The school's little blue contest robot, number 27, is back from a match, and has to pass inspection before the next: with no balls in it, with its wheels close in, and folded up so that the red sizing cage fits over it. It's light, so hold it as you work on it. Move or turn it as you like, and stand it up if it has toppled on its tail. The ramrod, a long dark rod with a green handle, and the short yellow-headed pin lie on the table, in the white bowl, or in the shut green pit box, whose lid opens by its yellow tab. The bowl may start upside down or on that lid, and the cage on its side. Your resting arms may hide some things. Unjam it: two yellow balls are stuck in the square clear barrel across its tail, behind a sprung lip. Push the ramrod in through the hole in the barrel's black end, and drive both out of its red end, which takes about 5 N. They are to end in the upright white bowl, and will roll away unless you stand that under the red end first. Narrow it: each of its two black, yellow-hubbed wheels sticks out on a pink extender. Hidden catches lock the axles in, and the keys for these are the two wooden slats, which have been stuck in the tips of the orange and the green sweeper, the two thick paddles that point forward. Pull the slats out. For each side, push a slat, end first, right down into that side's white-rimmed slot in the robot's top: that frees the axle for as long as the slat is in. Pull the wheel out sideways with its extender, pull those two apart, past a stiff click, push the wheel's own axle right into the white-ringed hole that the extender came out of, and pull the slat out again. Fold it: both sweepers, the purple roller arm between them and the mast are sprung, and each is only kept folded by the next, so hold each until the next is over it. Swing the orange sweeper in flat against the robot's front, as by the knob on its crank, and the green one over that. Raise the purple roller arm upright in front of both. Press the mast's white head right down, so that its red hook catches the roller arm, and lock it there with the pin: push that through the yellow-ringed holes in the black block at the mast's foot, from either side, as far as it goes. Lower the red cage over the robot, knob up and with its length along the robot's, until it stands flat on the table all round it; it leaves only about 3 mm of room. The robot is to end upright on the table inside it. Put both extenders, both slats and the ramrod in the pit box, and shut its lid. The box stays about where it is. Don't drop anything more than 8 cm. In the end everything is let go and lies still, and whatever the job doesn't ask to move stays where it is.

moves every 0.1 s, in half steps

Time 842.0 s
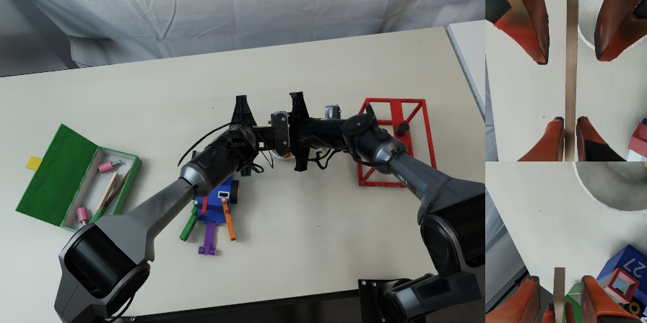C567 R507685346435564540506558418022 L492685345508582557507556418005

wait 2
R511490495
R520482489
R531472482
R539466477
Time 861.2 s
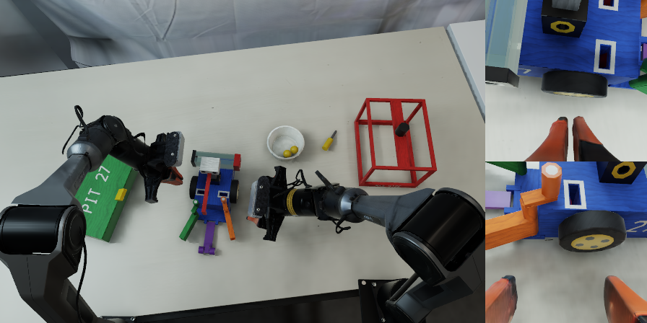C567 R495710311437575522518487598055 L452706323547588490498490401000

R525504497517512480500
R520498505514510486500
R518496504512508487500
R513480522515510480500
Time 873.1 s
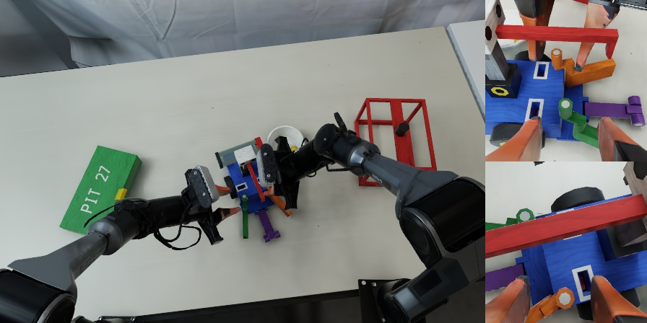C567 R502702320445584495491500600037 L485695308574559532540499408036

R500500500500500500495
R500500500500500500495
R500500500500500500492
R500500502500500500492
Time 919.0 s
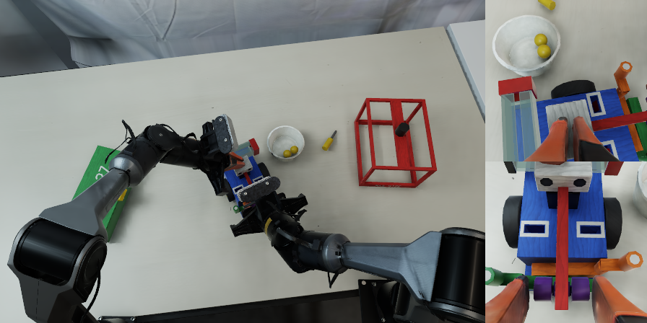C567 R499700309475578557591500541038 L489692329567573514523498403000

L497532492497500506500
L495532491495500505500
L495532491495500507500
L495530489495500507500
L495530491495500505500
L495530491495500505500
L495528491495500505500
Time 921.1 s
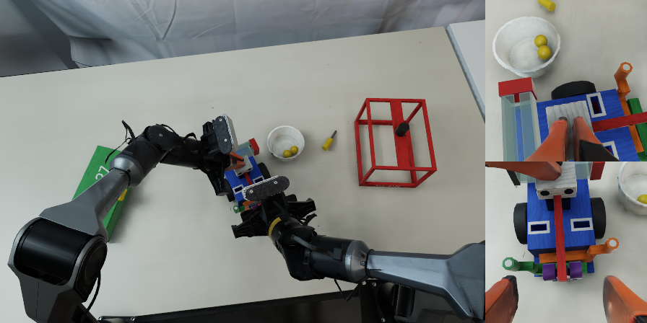C567 R501689304477580555594505533053 L489692329567572515523498403000

R545464526494522501492 L495528491495500505500
R564472547499526496492 L495528491495500505500
R582494580495538491492 L495528491495500505500
R589510601493548491492 L495528491495500505500
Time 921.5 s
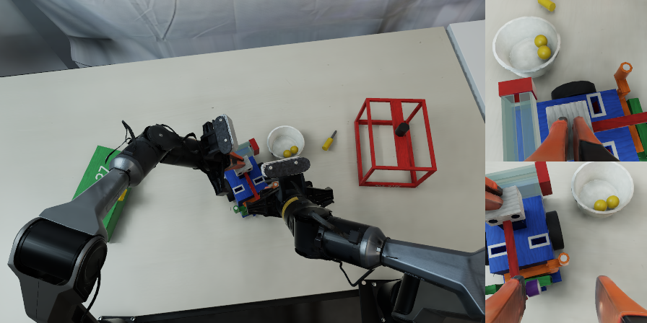C567 R512685314489582556599504515041 L489692329567572515523498403000

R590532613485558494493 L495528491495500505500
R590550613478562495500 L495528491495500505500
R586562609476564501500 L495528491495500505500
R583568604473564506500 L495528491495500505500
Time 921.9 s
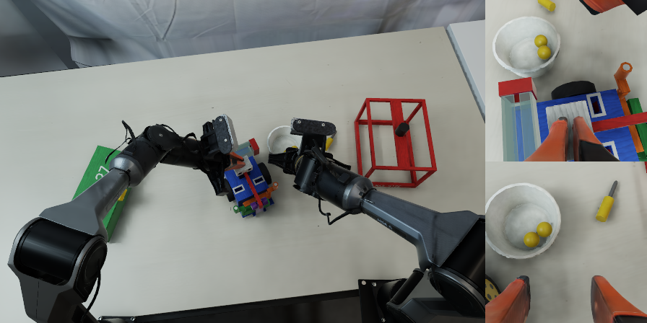C567 R528694333510588546597501478036 L489692329567572515523498403000

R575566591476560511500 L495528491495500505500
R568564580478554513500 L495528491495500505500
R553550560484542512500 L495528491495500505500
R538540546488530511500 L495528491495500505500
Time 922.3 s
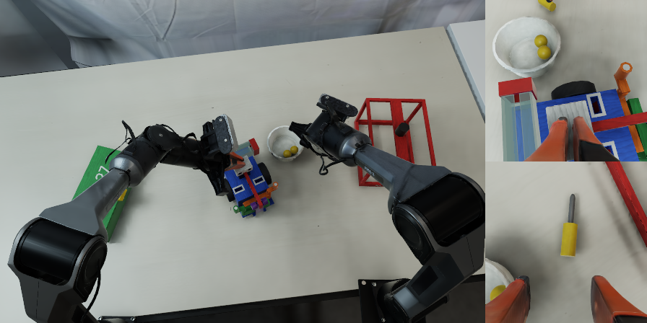C567 R539704346516594531586502449036 L489692329567572515523498403000

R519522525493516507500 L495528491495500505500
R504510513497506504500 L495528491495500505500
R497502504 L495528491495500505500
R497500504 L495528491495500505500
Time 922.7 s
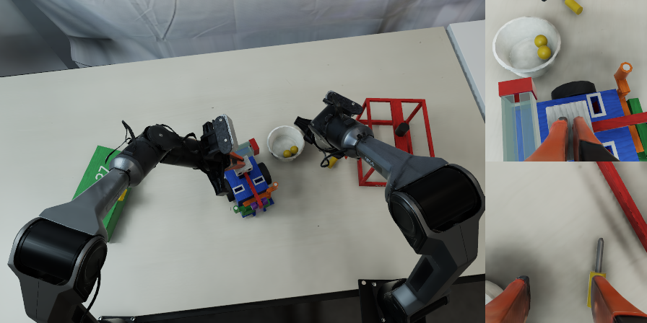C567 R541706347516595528583502445036 L489692329567572515523498403000

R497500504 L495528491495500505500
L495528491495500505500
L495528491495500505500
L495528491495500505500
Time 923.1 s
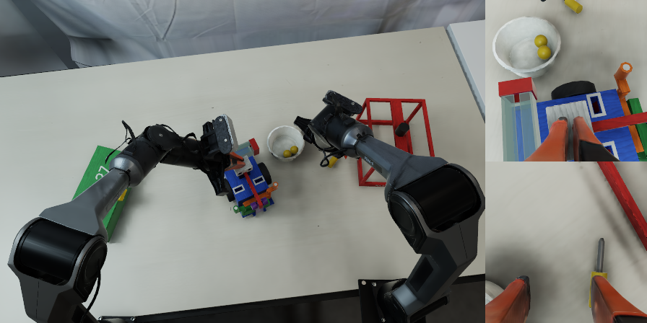C567 R541706348516595528583502445036 L489692329567572515523498403000

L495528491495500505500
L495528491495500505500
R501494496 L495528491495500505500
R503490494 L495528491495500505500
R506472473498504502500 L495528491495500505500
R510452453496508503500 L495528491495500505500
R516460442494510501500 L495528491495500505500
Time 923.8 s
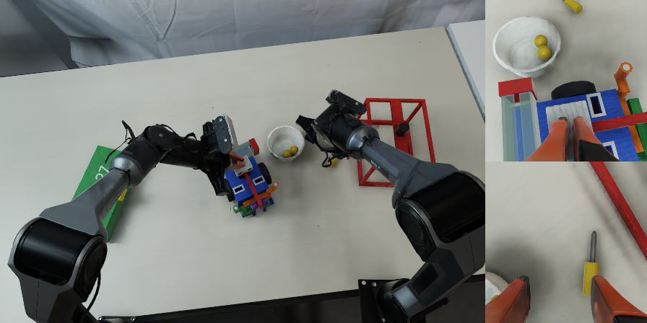C567 R542701345515595527582503443036 L489692329567572515523498403000

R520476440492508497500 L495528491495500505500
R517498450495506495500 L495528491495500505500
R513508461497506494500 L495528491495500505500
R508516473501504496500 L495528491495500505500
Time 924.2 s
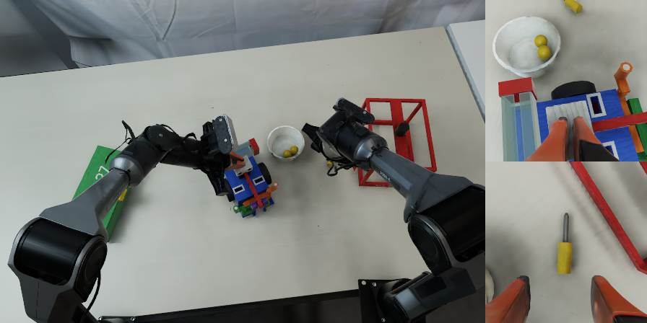C567 R544701338518596523580500440036 L489692329567572515523498403000

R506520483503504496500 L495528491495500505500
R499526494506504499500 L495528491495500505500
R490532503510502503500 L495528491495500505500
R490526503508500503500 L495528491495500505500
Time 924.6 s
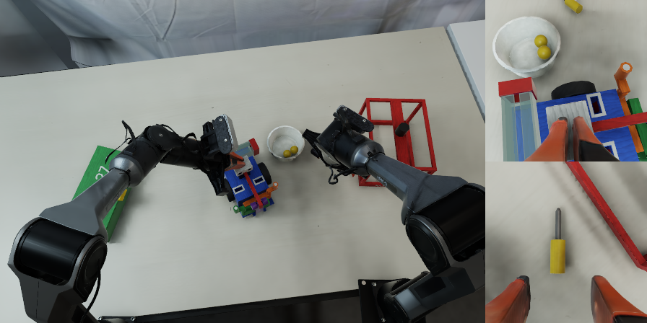C567 R544704336519595525578501437036 L489692329567572515523498403000

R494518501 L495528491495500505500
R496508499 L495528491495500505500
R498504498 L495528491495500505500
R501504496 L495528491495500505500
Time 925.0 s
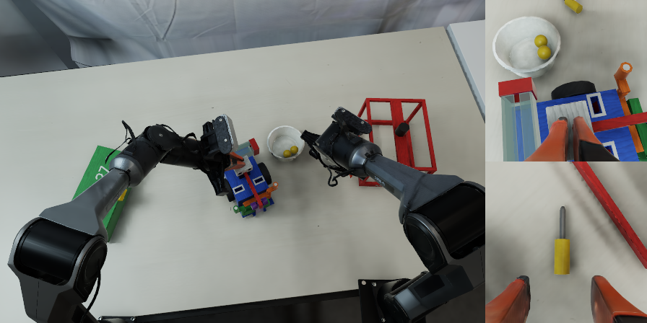C567 R544706337518595526578502437036 L489692329567572515523498403000

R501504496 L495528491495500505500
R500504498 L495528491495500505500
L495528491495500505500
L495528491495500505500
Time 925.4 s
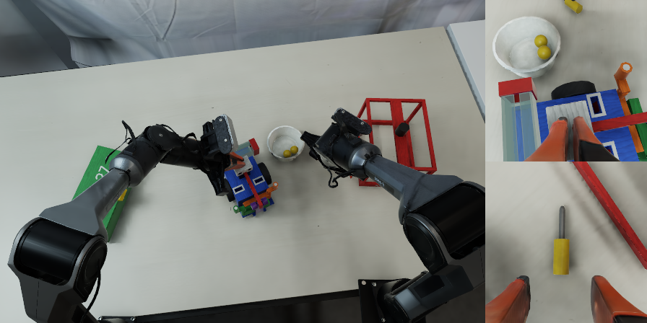C567 R544706336519595527578502438036 L489692329567572515523498403000

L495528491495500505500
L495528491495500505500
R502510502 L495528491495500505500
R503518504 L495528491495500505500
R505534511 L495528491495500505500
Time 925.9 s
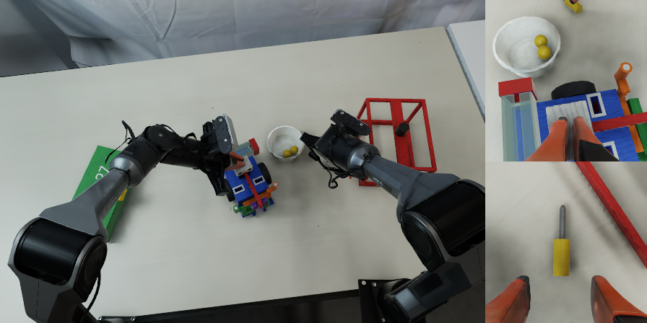C567 R544708337519595527579502438036 L489692329567572515523498403000

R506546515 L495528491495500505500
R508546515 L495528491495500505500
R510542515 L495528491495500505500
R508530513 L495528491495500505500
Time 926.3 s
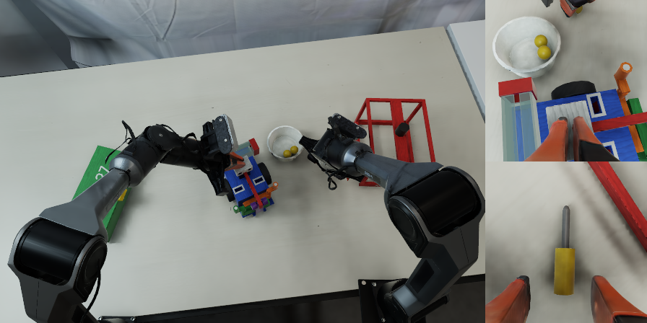C567 R544715338518595526579502439036 L489692329567572515523498403000

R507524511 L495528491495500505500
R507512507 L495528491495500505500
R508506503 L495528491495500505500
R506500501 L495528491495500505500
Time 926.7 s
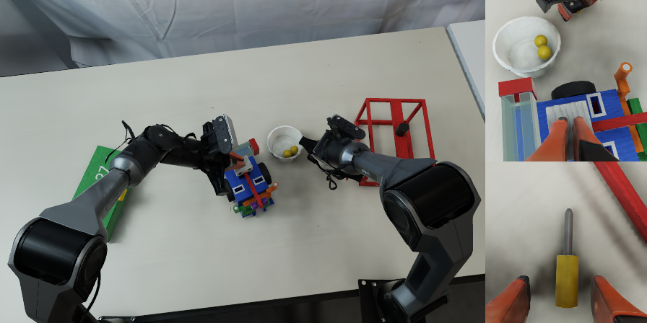C567 R544718339518595527579502439036 L489692329567572515523498403000

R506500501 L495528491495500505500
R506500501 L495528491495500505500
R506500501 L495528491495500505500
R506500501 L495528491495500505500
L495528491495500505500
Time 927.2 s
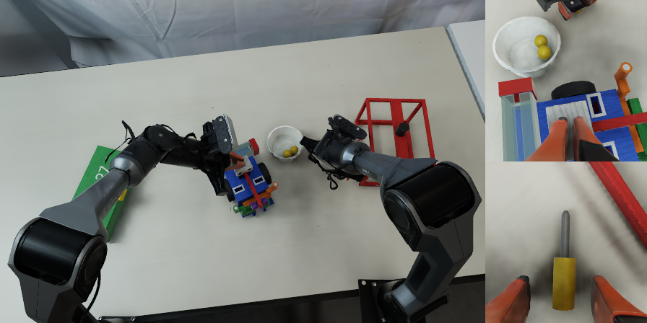C567 R545718339518595527579502438036 L489692329567572515523498403000

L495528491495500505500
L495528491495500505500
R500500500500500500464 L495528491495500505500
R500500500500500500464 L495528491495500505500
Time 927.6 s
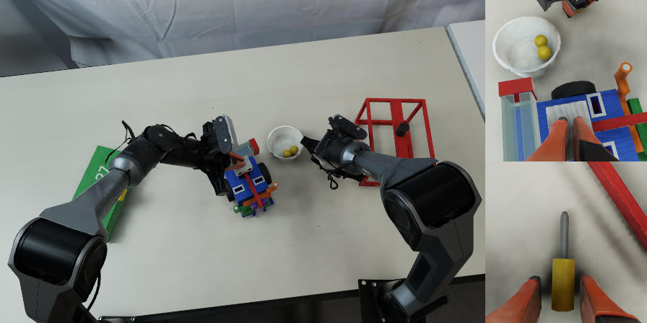C567 R545718339519595527579502438018 L489692329567572515523498403000

R500500500500502500480 L495528491495500505500
R500500500500500500486 L495528491495500505500
R500500500500500500486 L495528491495500505500
R500500502500500500486 L495528491495500505500
L495528491495500505500
L495528491495500505500
L495528491495500505500
L495528491495500505500
L495528491495500505500
L495528491495500505500
L495528491495500505500
L495528491495500505500
R498480500 L495528491495500505500
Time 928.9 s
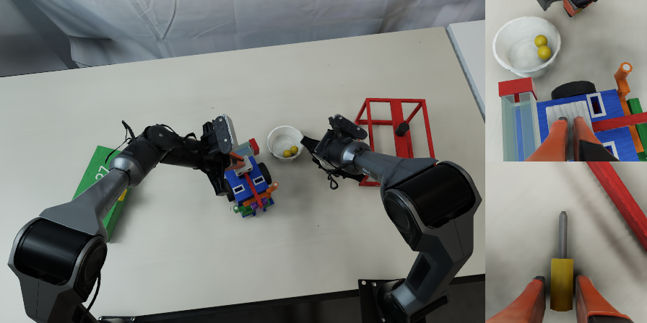C567 R545718340518595527578502438015 L489692329567572515523498403000

R498462500 L495528491495500505500
R498458500 L495528491495500505500
R498460500 L495528491495500505500
R488468500498484500490 L495528491495500505500
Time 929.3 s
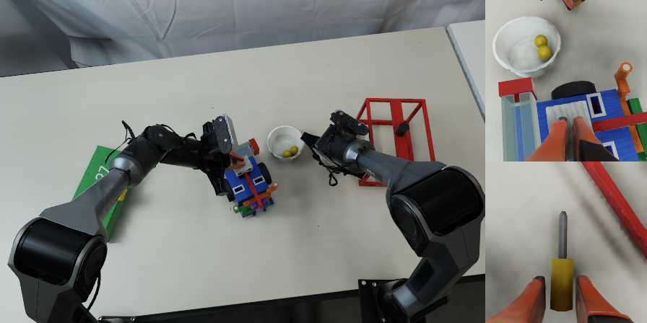C567 R545713340518595527579502439015 L489692329567572515523498403000

R478472501496468499490 L495528491495500505500
R465468503494446499490 L495528491495500505500
R455462504494432499490 L495528491495500505500
R451458502494424499490 L495528491495500505500
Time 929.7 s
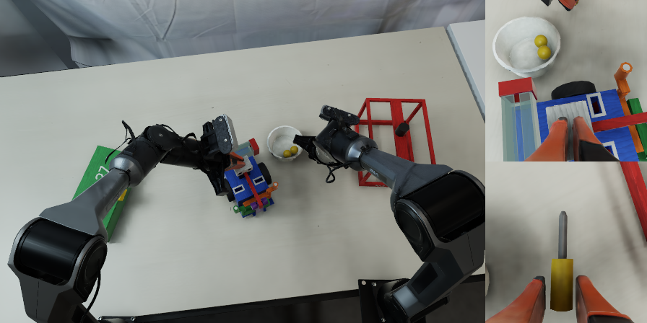C567 R540709341510596527593500464015 L489692329567572515523498403000

R450458499496422499490 L495528491495500505500
R454458498498420502490 L495528491495500505500
R456458496499420504490 L495528491495500505500
R462456497503420504490 L495528491495500505500
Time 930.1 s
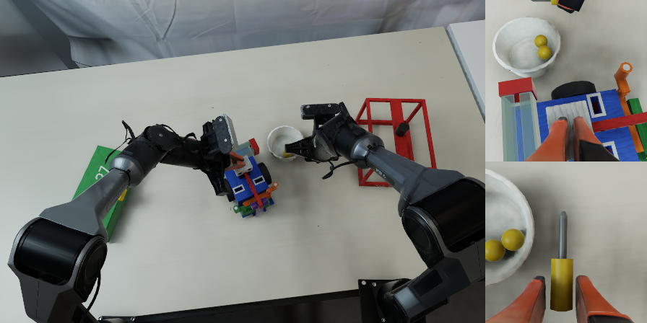C567 R533704340498597526600500508015 L489692329567572515523498403000

R466456497505420507490 L495528491495500505500
R472456500509420507490 L495528491495500505500
R478456501513422510490 L495528491495500505500
R482460502515422510490 L495528491495500505500
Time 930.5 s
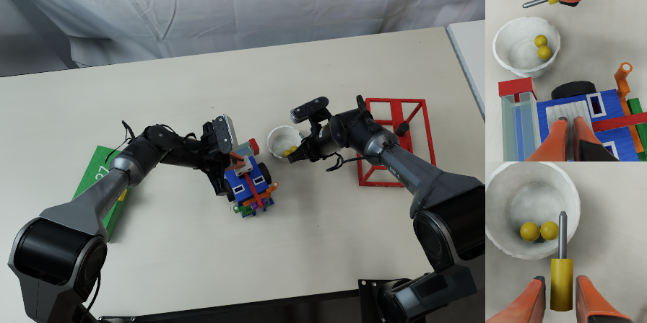C567 R530699341482595524586503550015 L489692329567572515523498403000

R484462502517422510490 L495528491495500505500
R482470502519422511490 L495528491495500505500
R477474503521422511490 L495528491495500505500
R469482504519420509490 L495528491495500505500
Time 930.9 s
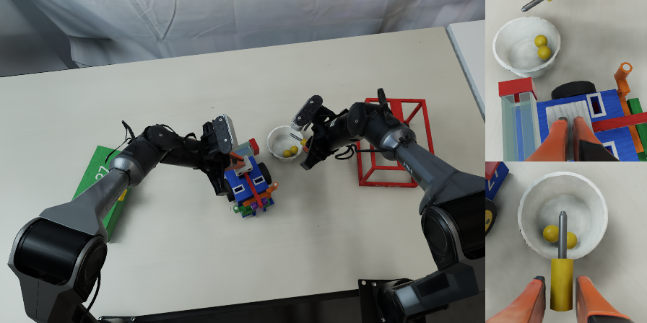C567 R528696342467592521557502582015 L489692329567572515523498403000

R463490503517420506490 L495528491495500505500
R456502498514420504490 L495528491495500505500
R450508493512420504490 L495528491495500505500
R445514489510420503490 L495528491495500505500
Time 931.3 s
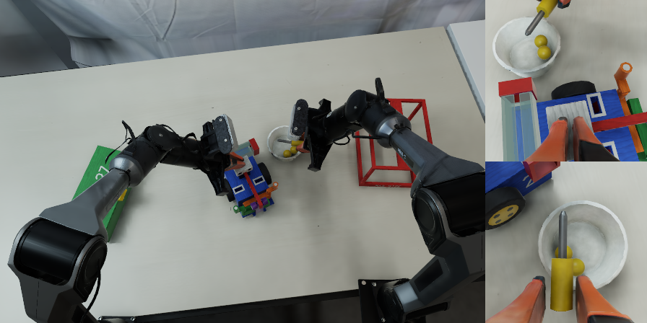C567 R523698343458590511516495599015 L489692329567572515523498403000

R440516484510420503490 L495528491495500505500
R434518479508420501490 L495528491495500505500
R431520473506418501490 L495528491495500505500
R441514474504436503490 L495528491495500505500
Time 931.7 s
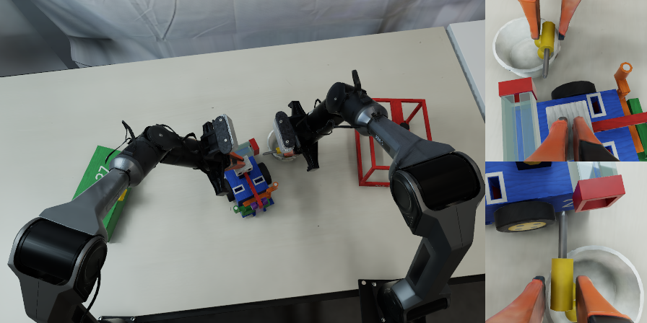C567 R514702341456590496473491596015 L489692329567572515523498403000

R455510474502454502490 L495528491495500505500
R465502477500474500490 L495528491495500505500
R472496482500486500490 L495528491495500505500
R480494487500492502490 L495528491495500505500
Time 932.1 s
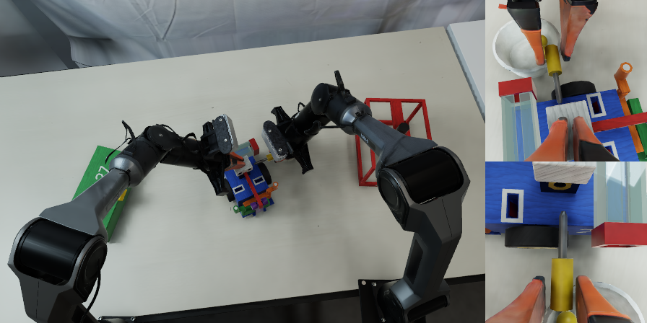C567 R509704339457590490459491591015 L489692329567572515523498403000

R487494490 L495528491495500505500
R491494491 L495528491495500505500
R491494493 L495528491495500505500
R491494493 L495528491495500505500
R493494493 L495528491495500505500
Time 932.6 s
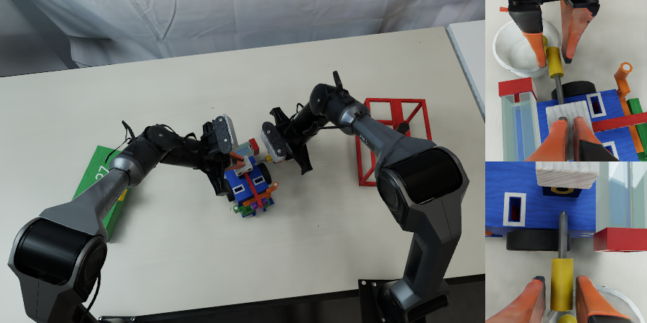C567 R508704338457590489458491591015 L489692329567572515523498403000

R493494495 L495528491495500505500
R494494497 L495528491495500505500
R496496499 L495528491495500505500
L495528491495500505500
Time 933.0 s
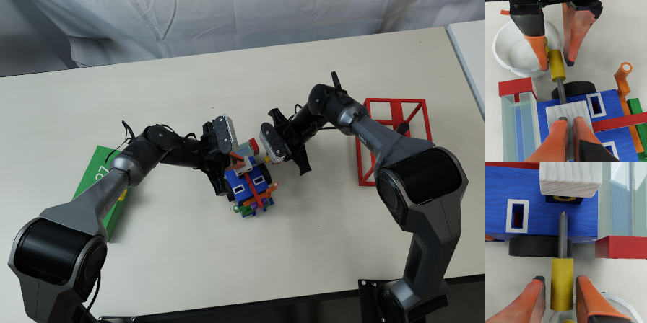C567 R507703337457589488458491590015 L489692329567572515523498403000

L495528491495500505500
L495528491495500505500
R496498499 L495528491495500505500
R492498497 L495528491495500505500
R490500497500502502490 L495528491495500505500
R490500497 L495528491495500505500
R494500497 L495528491495500505500
L495528491495500505500
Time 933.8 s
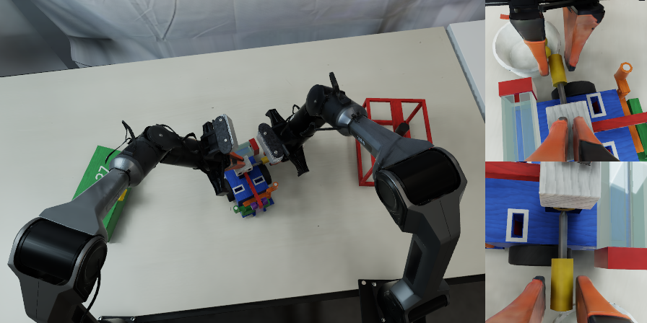C567 R506703336456589488457491590015 L489692329567572515523498403000

L495528491495500505500
L495528491495500505500
R502504502 L495528491495500505500
L495528491495500505500
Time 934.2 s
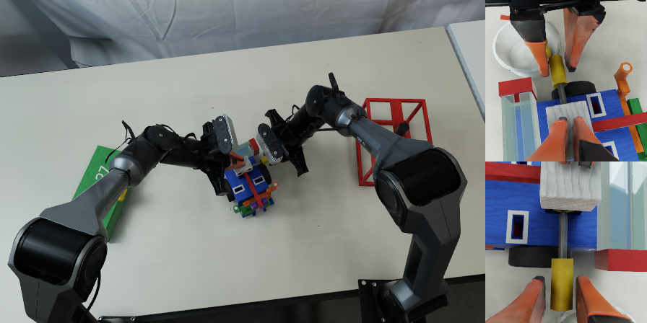C567 R506703336456589488458491590015 L489692329567572515523498403000

L495528491495500505500
L495528491495500505500
L495528491495500505500
L495528491495500505500
L495528491495500505500
R498502498 L495528491495500505500
R498504498 L495528491495500505500
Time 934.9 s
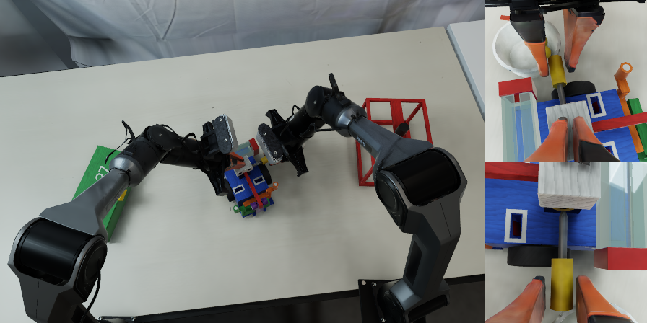C567 R506703337456589489458491590015 L489692329567572515523498403000

R497502496 L495528491495500505500
R493502495 L495528491495500505500
R491500495 L495528491495500505500
R490500497 L495528491495500505500
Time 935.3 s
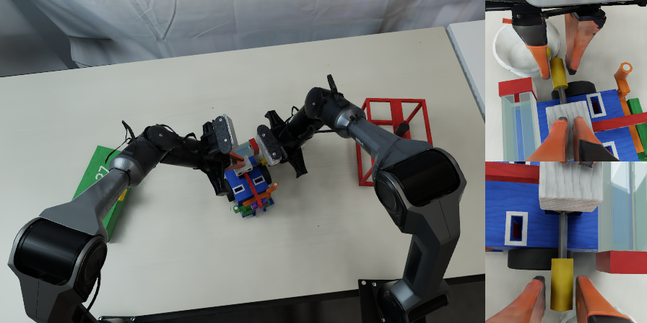C567 R505704336456589489459491591015 L489692329567572515523498403000

R489498494 L495528491495500505500
R483498494 L495528491495500505500
R485498492 L495528491495500505500
R485498492 L495528491495500505500
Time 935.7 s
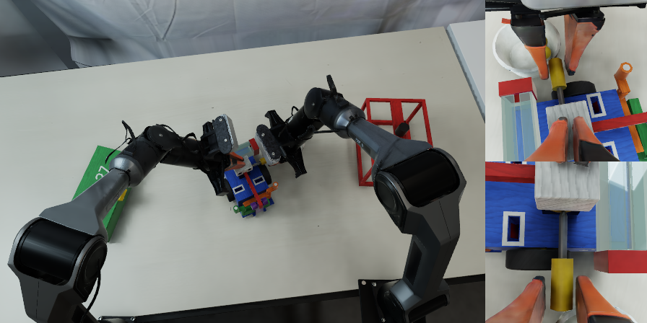C567 R505704336456589490460491591015 L489692329567572515523498403000

R485498492 L495528491495500505500
R487498492 L495528491495500505500
R485498492 L495528491495500505500
R485498492 L495528491495500505500
R487498492 L495528491495500505500
R487498492 L495528491495500505500
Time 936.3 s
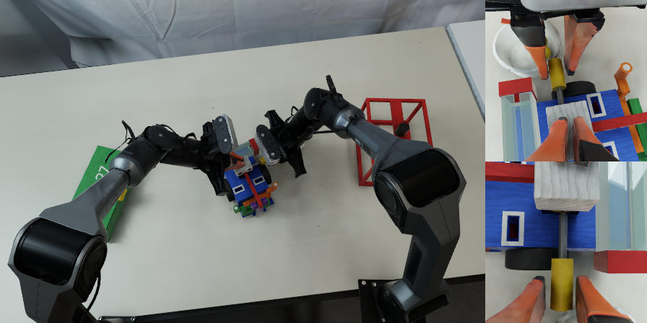C567 R505704337456589490460490591015 L489692329567572515523498403000

R487498492 L495528491495500505500
R493498489 L495528491495500505500
R502498488 L495528491495500505500
R499494490 L495528491495500505500
R497490492 L495528491495500505500
R494492497 L495528491495500505500
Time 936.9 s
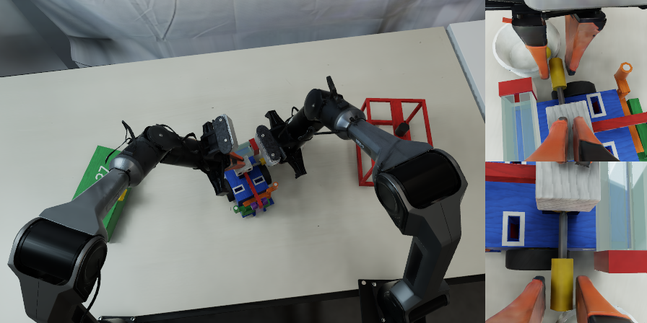C567 R505704336456589491460490591015 L489692329567572515523498403000

R494492501 L495528491495500505500
R492496503 L495528491495500505500
R492502503 L495528491495500505500
R494506499 L495528491495500505500
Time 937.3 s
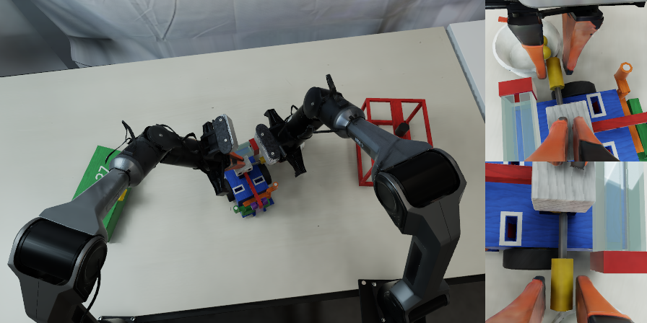C567 R505703337456589491459489591015 L489692329567572515523498403000

R497510496 L495528491495500505500
R497508492 L495528491495500505500
R500508488 L495528491495500505500
R500504486 L495528491495500505500
R500498484 L495528491495500505500
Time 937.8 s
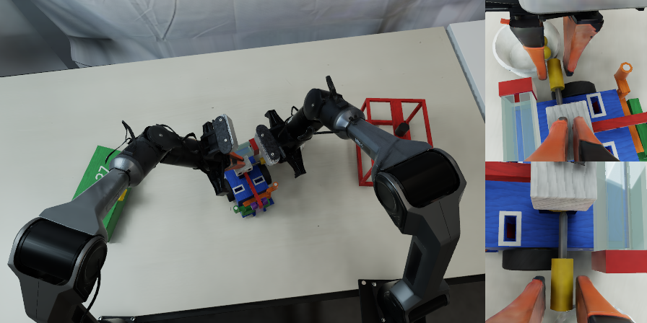C567 R505704337456589491460489591015 L489692329567572515523498403000

R500494488 L495528491495500505500
R497490490 L495528491495500505500
R493494491 L495528491495500505500
R487498490 L495528491495500505500
R487498492 L495528491495500505500
R487498490 L495528491495500505500
R487498490 L495528491495500505500
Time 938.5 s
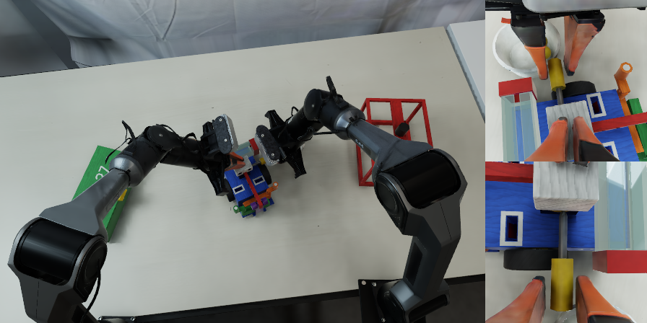C567 R505704337456590491460489591015 L489692329567572515523498403000

R487498490496496503490 L495528491495500505500
R487498490496496503490 L495528491495500505500
R489498490 L495528491495500505500
R489498490 L495528491495500505500
R487498490 L495528491495500505500
R489498490 L495528491495500505500
R499498496 L495528491495500505500
R508498501 L495528491495500505500
R518498504 L495528491495500505500
R527498510 L495528491495500505500
R525500507 L495528491495500505500
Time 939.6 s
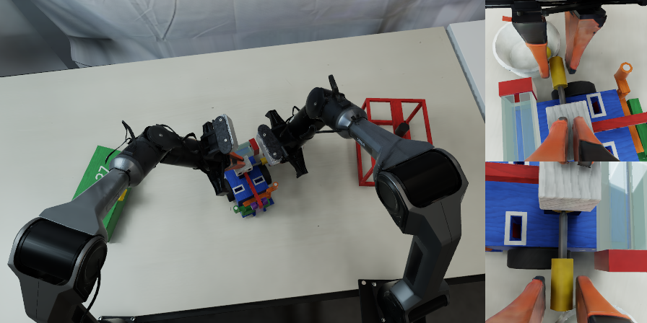C567 R506703336455589489459490591015 L489692329567572515523498403000

R523500511 L495528491495500505500
R519502511 L495528491495500505500
R517502508 L495528491495500505500
R513504506 L495528491495500505500
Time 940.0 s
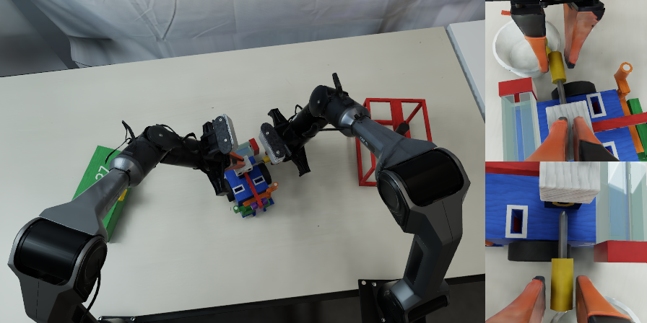C567 R507703337455588489459490591015 L489692329567572515523498403000

R511504506 L495528491495500505500
R509504505 L495528491495500505500
R508504503 L495528491495500505500
R504504503 L495528491495500505500
R500504500 L495528491495500505500
R502504502 L495528491495500505500
R505504505 L495528491495500505500
R507504505 L495528491495500505500
R507504505 L495528491495500505500
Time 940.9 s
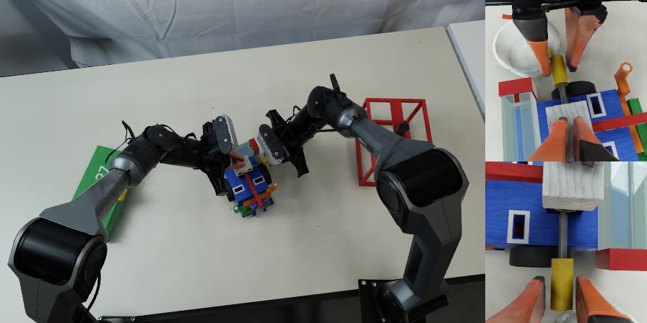C567 R506703336455588489458490590015 L489692329567572515523498403000

R509504507 L495528491495500505500
R507504505 L495528491495500505500
R507502505 L495528491495500505500
R506502503 L495528491495500505500
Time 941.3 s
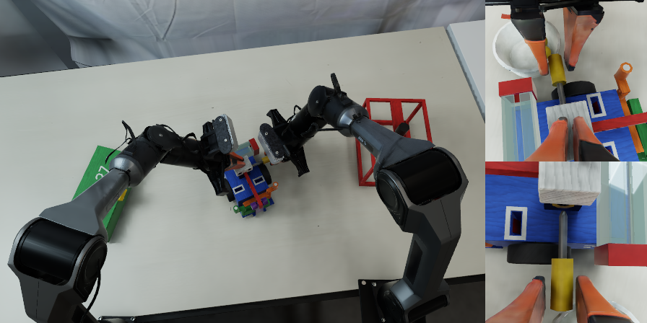C567 R506704337455588489459490591015 L489692329567572515523498403000

R504500501 L495528491495500505500
L495528491495500505500
L495528491495500505500
L495528491495500505500
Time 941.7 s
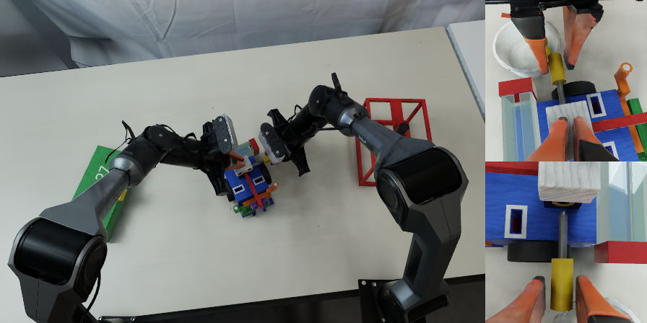C567 R506704337455588489459491591015 L489692329567572515523498403000

L495528491495500505500
R498500500 L495528491495500505500
R494500497 L495528491495500505500
R494500497 L495528491495500505500
R494500499 L495528491495500505500
R494500497 L495528491495500505500
R494500497 L495528491495500505500
R494500497 L495528491495500505500
R494500497 L495528491495500505500
L495528491495500505500
L495528491495500505500
L495528491495500505500
